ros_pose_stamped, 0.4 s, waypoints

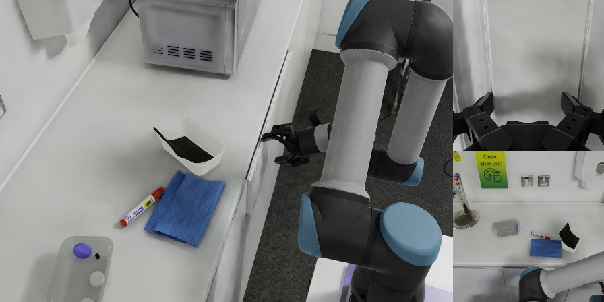R 370 -410 -99, 86 6 -50, -50 -3 -87, 85. Camera 128 665 1041, 23 -65 -72, -94 -33 0
pose: {position: {x: 0.3696, y: -0.4104, z: -0.0991}, orientation: {x: -0.634, y: 0.591, z: -0.340, w: 0.366}}
gripper: {position: 0.0845}

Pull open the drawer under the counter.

pose: {position: {x: 0.2943, y: -0.4140, z: -0.0987}, orientation: {x: -0.635, y: 0.591, z: -0.337, w: 0.366}}
gripper: {position: 0.0850}
